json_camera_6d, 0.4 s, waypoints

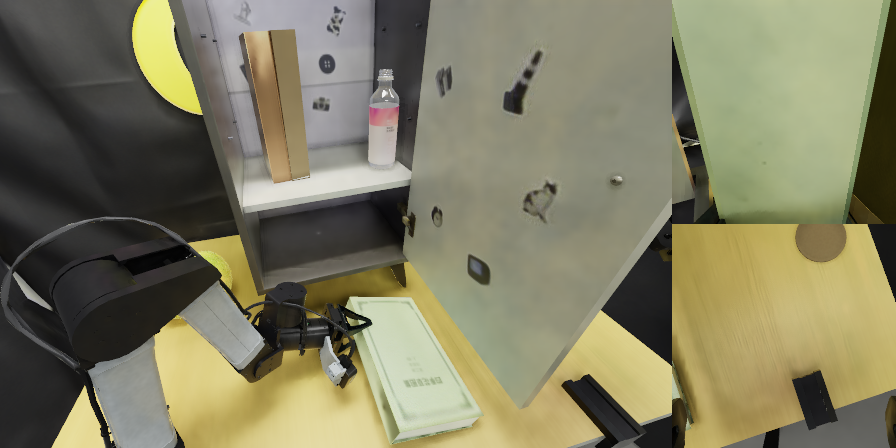R 416 39 385, 8 47 88, 99 2 -10, 98. L 56 224 579, 92 8 38, -27 84 48, 40. Camera 581, -5 -83 -56
{"right": {"position": [0.416, 0.039, 0.385], "rotation": [0.060, -0.881, 0.469, 0.995, 0.015, -0.100], "gripper": 0.098}, "left": {"position": [0.056, 0.224, 0.579], "rotation": [0.280, 0.541, -0.793, -0.268, 0.838, 0.476], "gripper": 0.040}}

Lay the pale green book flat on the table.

{"right": {"position": [0.416, 0.039, 0.385], "rotation": [0.060, -0.881, 0.469, 0.995, 0.015, -0.099], "gripper": 0.098}, "left": {"position": [0.056, 0.229, 0.578], "rotation": [0.262, 0.521, -0.812, -0.268, 0.848, 0.457], "gripper": 0.000}}
